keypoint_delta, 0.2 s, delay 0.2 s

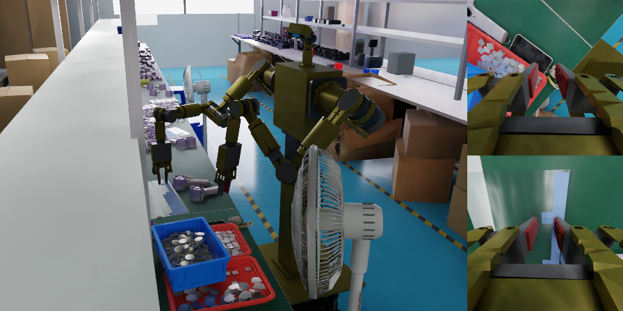R -352 867 2010, -1 100 -1, 93 1 38, 27. L -40 731 1598, -14 99 8, 64 3 77, 27. Camera 891, 0 34 94, 100 0 0

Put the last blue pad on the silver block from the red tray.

R499503500505501503497501499 L500500500503500503497500497
